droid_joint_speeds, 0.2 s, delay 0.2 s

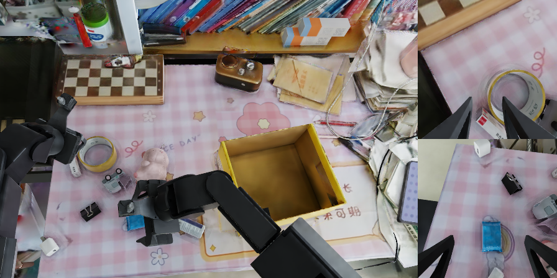R joints -48 4 53 -51 -25 61 35, 459 97 61, -7 65 -75, 99 13 2, 89. L joints 51 -16 -15 35 18 -33 -53, 654 248 72, 44 -25 -86, -49 -87 1, 36. Camera 319 10 772, 42 -10 -90, -7 -99 8

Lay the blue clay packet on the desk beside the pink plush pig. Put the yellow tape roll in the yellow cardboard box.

[-0.01, 0.00, 0.00, 0.00, 0.00, 0.00, 0.00, 0.11, 0.00, 0.00, 0.00, 0.00, 0.00, 0.00, 0.00, 0.64]
